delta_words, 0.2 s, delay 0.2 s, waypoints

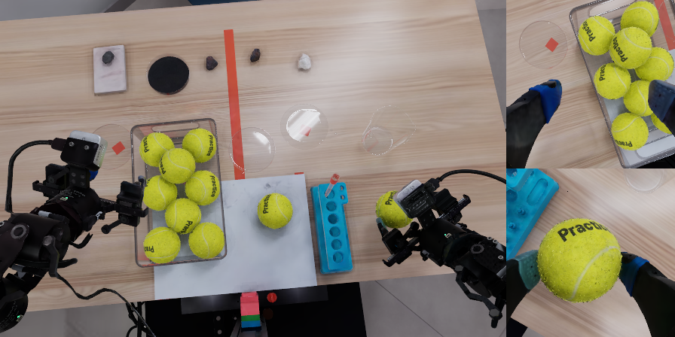R 248 733 94, -30 82 49, 79 -8 61, 62. L -209 642 134, 20 81 55, 97 -7 -24, 73. Camera 816, 0 97 22, 100 0 0

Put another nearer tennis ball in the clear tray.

R left 24 up 46 near 15 tipnear 1 ccw 1 tipleft 2 close 14 L left 20 up 5 near 10 tipaway 0 close 1
